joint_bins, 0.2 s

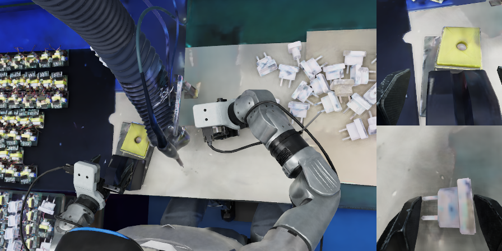R joints -46 -28 49 19 11 11 62, 258 8 27, -14 70 -70, 98 18 -1, 50. L joints 46 27 29 -56 -30 44 -20, 162 220 80, 77 -16 -62, -20 -98 0, 82. Camera 153 -200 860, 12 30 -95, 4 -95 -29

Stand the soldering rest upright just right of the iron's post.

127 128 128 128 128 128 129 137 131 128 125 130 128 121 130 255
